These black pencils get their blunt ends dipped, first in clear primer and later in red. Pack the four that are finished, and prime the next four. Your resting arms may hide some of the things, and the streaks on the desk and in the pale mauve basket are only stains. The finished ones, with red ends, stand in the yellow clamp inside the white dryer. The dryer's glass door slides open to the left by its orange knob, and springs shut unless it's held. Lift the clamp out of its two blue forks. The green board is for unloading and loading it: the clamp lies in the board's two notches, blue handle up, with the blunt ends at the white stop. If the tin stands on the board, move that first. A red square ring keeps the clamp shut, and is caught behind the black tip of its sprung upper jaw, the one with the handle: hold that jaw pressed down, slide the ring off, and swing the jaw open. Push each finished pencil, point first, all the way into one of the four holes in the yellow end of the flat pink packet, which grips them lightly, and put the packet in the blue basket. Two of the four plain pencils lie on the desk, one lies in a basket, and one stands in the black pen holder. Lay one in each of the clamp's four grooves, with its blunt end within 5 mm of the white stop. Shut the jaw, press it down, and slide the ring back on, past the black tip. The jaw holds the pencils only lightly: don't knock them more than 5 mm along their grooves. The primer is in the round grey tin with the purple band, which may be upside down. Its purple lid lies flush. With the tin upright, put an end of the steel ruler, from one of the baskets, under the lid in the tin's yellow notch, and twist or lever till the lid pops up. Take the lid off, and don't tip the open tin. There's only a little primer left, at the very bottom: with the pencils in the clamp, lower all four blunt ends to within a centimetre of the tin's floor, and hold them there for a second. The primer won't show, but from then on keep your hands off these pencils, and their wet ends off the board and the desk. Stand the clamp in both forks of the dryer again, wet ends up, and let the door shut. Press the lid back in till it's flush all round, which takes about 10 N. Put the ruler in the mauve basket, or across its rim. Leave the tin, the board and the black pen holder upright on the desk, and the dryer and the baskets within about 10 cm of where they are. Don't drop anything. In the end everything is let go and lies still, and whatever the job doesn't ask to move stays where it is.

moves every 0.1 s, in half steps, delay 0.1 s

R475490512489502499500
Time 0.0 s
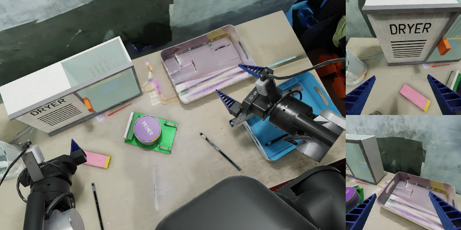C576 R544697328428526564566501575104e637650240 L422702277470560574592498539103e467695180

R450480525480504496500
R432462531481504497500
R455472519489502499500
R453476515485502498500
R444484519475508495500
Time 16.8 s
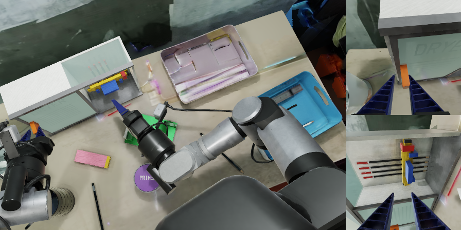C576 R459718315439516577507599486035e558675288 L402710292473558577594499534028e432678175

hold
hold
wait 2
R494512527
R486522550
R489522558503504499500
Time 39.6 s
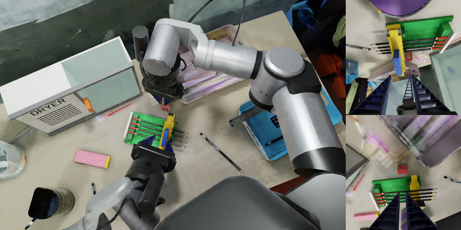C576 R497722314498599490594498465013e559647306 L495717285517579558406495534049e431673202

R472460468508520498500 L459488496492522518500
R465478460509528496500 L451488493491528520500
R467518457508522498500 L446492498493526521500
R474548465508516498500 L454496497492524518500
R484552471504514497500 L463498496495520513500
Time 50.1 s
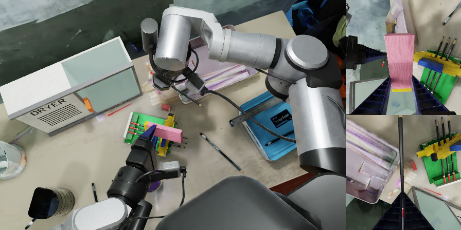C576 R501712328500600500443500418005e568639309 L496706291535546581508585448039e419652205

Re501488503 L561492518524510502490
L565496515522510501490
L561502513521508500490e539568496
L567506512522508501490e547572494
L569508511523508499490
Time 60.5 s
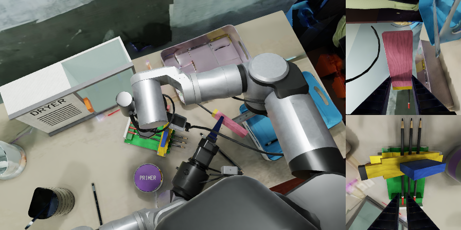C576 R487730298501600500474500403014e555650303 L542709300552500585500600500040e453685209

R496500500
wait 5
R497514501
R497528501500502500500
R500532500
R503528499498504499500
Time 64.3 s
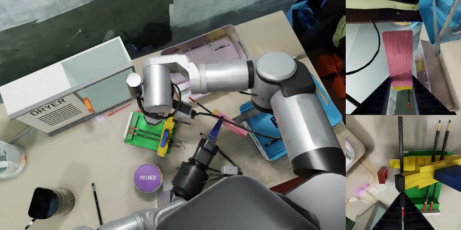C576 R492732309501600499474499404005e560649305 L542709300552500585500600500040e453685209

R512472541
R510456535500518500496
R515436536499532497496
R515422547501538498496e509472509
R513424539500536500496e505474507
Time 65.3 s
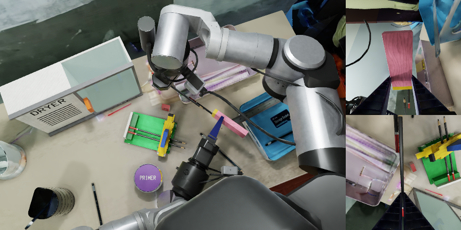C576 R502712327503600498439500420005e566639308 L542709300552500585500600500040e453685209

R508500511
R507502508
R503500506e504486502
R501498503e501486503
R500496504
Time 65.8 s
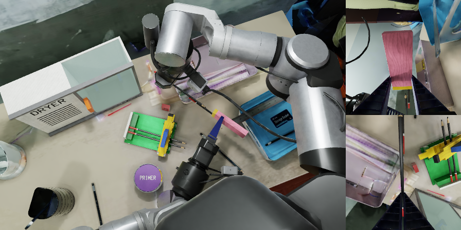C576 R504712329503600497439499421005e568638309 L542709300552500585500600500040e453685209

R497496501
R496496503
R496496503
R496496503
R497496501
R497496501
R497498501
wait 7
R509498489
R517498477
R524500477
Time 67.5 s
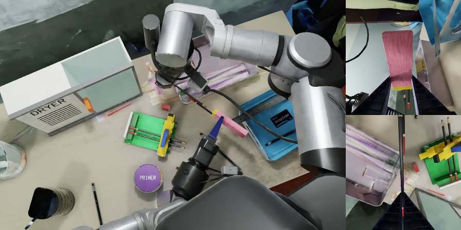C576 R504711328502600498439500421005e569637309 L542709300552500585500600500040e453685209

R523500479
R532500474
R541500468
R551500462
R556498456
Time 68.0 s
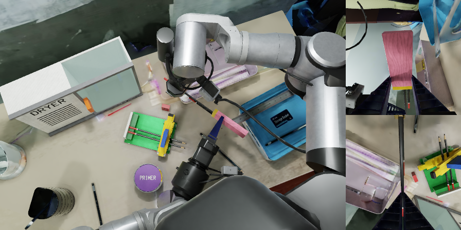C576 R514711320502600498439500421004e580636309 L542709300552500585500600500040e453685209

R548498463
R542498466
R541498468
R537500470
R525500480
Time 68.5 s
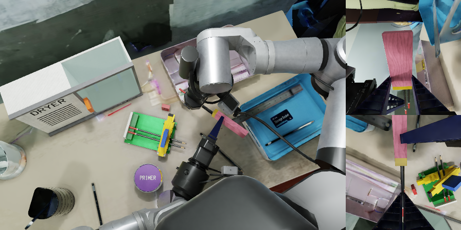C576 R524711313502600498439500420004e590634307 L542709300552500585500600500040e453685209

R523500483
R521498487
R518500487
R515500490
R511500492
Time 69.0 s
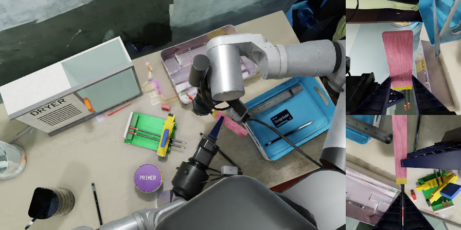C576 R529711309502600498440500420004e596632305 L542709300552500585500600500040e453685209

R510500494
R511500492
R514500492
R511500492
R507500495
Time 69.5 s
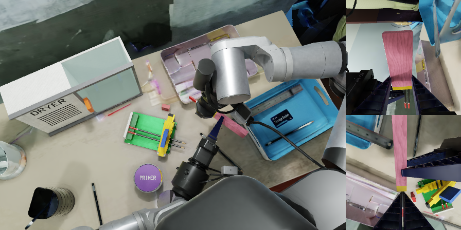C576 R531710307502600498440500420004e598631305 L542709299552500585500600500040e453685209

R506500497
R506500497
R505502498
R505502498
R505502498
R505502498
R505502498
R505502498
R505502498
R504502497499500497514
R504500497499500497510
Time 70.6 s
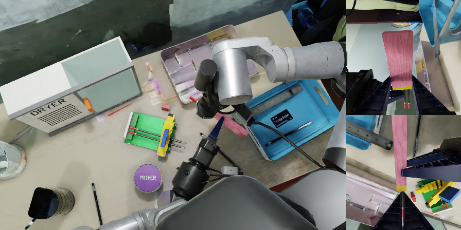C576 R531710307502600498439500420006e599631304 L542709299553500585500600500040e453685209

R501500498500500500507
R495498502
R496498503
R496498503
R468480512
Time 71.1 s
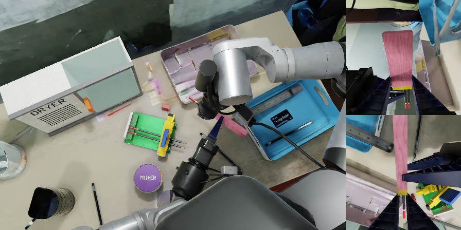C576 R532711306503600497439500421014e596632305 L542709300552500585500600500040e453685209

R437462522
R417468525
R419488522
R429498518502498501500
R433510506502492501500
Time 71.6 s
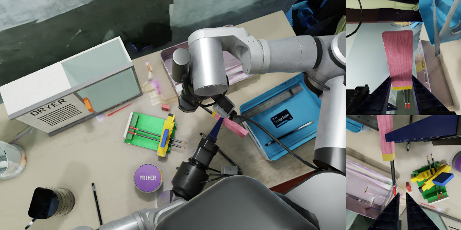C576 R516706310503600497440500420014e583634308 L542709300552500585500600500040e453685209

R431522496502488501500
R438524488502488501500
R444530481501484503500
R447538473501480503500
R451540468501482503500
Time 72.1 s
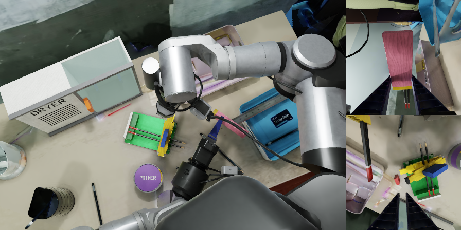C576 R503713307503600498449500414014e570639308 L542709300552500585500600500040e453685209

R453540469503482504500
R453540469503480504500
R458538468502482501500
R474524481500490500500
R475518486501490503500
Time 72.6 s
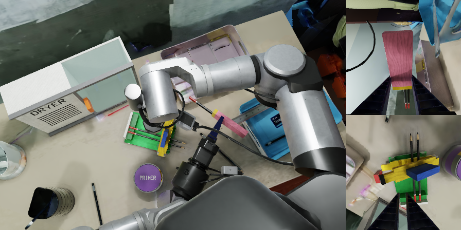C576 R493723299502600499463500407014e560645306 L542709300552500585500600500040e453685209

R473518487501490503500
R476518482502490501500
R481514489502492501500
R482510492501494503500
R482508495501496503500
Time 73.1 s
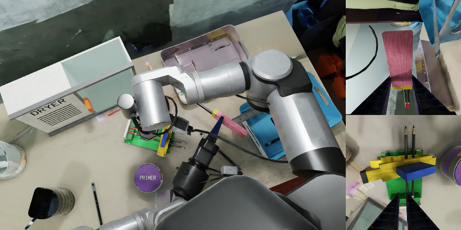C576 R488727296501600499470499405014e556648304 L542709300552500585500600500040e453685209

R485508494
R487508495502496501500
R487506495502494501500
R487506495
R488502498
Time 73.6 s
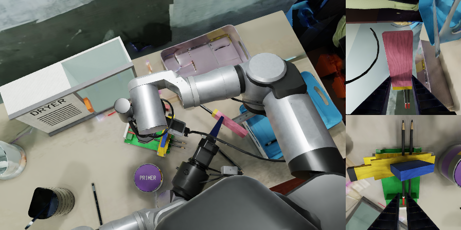C576 R486729294501600499473499404014e554649303 L542709300552500585500600500040e453685209

R491500500
R493498501
R495498502
R493498501
R493498501
R493498501
R495496502
R495496502
R496498500
R496498500
R497498501
R497498501
R497498501
R496498503
R496498503
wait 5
R498516499
R497528501
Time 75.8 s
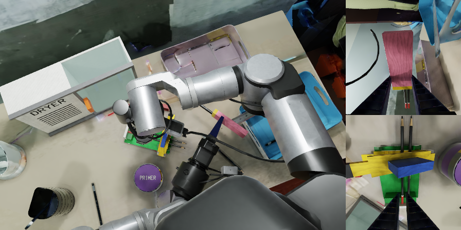C576 R484730294500600500474500403014e553649303 L542709300552500585500600500040e453685209

R504534497500502500500
R503528499
R502524496498502499500
R502516496
R504514497
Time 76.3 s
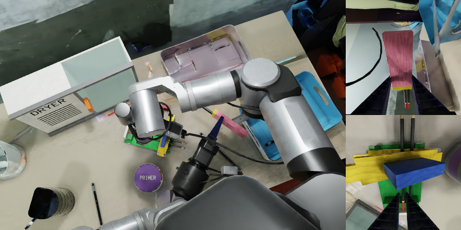C576 R484736294500600500472500404014e552652302 L542709300552500585500600500040e453685209

R502516496
R502518496
R504516497
R504512497
R502508496500502500486
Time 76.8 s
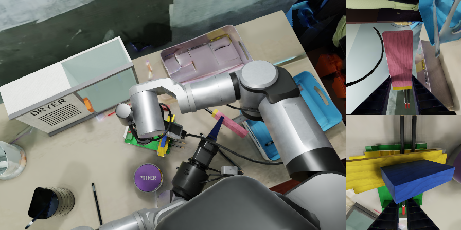C576 R484739295500600500472500404014e552653301 L542709300552500585500600500040e453685209

R502506496500500500486
R503504495
R503504495
R505504496
R505504496
R504504497
R504504497
R504504497
R504504497
R504504497
R504504497
R504504497
R504504497
R507492495
R512482495498496499496
R516478525
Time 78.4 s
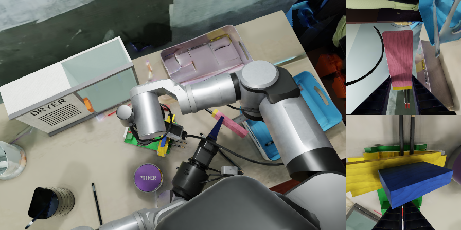C576 R485738294500600500474500404004e554653302 L542709300552500585500600500040e453685209

R516478557
R515484556
R516480550
R520476555
R521476562
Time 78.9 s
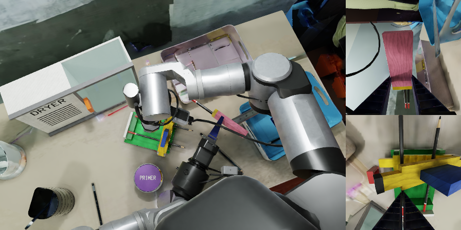C576 R490733307500600500475500403004e559649305 L542709300552500585500600500040e453685209

R523460558500510500496
R528440561500520500496
R523426554501528498496
R515426538499534497496e510476508
R510424531498534499496e504478505
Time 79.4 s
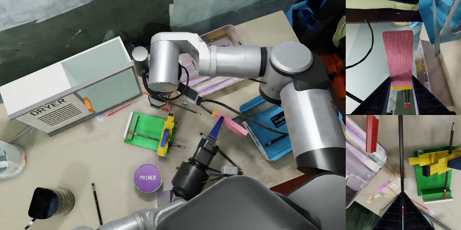C576 R496722319502600500460500408004e563642307 L542709300552500585500600500040e453685209

R511426534498536499496
R512448527500524500496
R512472520500512500496
R514488512500508500496
R508490511
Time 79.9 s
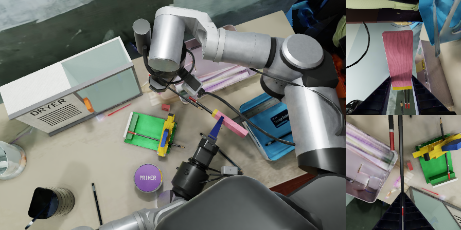C576 R500709326502600499441500420005e565638309 L542709300552500585500600500040e453685209

R507496508
R508502507e505486503
R510504508e507486504
R511502509
R508502507
